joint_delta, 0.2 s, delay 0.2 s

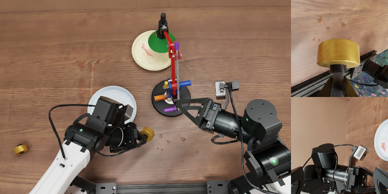R joints 21 43 38 -13 -41 67, 213 -52 306, 44 87 -23, 8 -30 -95, 78. L joints -26 63 38 -44 39 -41, 157 58 142, -1 -69 -72, 14 -72 68, 10. Camera 36 40 917, 32 1 -95, -2 -100 -1

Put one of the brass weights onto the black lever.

R511509503497527521501 L497447548573490841490
